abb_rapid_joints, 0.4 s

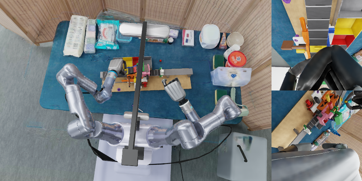R joints 35 -78 -21 -109 -106 106 -71, 309 -159 264, 63 33 -70, 32 71 62, 25, tips -11 100 117, -23 128 134, -28 81 85, -45 82 78, -63 85 73. L joints -68 -76 -14 -124 0 84 32, 405 96 159, 7 -61 -79, 99 13 -1, 13, tips -6 95 114, 14 113 143, 16 84 79, 34 89 74, 51 87 66. Camera -70 -10 1304, 29 3 -96, 9 -100 0
T_ROB_R: MoveAbsJ [35.2,-77.6,-21.3,-109.2,-106.2,105.6,-70.9], vmax, fine, tool0;
T_ROB_R: g_MoveTo 24.9;
T_ROB_R: Set_thumb [-11.1,99.7,117.1];
T_ROB_R: Set_index [-23.4,128.0,133.8];
T_ROB_R: Set_middle [-28.1,81.5,85.1];
T_ROB_R: Set_ring [-45.1,82.5,77.7];
T_ROB_R: Set_little [-63.1,85.3,72.6];
T_ROB_L: MoveAbsJ [-68.3,-76.3,-14.4,-124.3,0.3,84.0,31.7], vmax, fine, tool0;
T_ROB_L: g_MoveTo 12.5;
T_ROB_L: Set_thumb [-5.9,94.6,114.4];
T_ROB_L: Set_index [14.4,112.8,143.5];
T_ROB_L: Set_middle [16.3,83.9,79.2];
T_ROB_L: Set_ring [34.1,89.5,73.7];
T_ROB_L: Set_little [51.4,87.5,66.3];

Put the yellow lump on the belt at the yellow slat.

T_ROB_R: MoveAbsJ [41.5,-69.8,-17.8,-119.4,-88.7,101.7,-55.6], vmax, fine, tool0;
T_ROB_R: g_MoveTo 31.7;
T_ROB_R: Set_thumb [-11.0,100.1,116.5];
T_ROB_R: Set_index [-23.4,127.6,133.8];
T_ROB_L: MoveAbsJ [-67.4,-80.2,-12.6,-120.4,2.8,84.3,31.0], vmax, fine, tool0;
T_ROB_L: g_MoveTo 0.0;
T_ROB_L: Set_thumb [-5.9,94.6,114.5];
T_ROB_L: Set_middle [16.2,84.0,79.2];
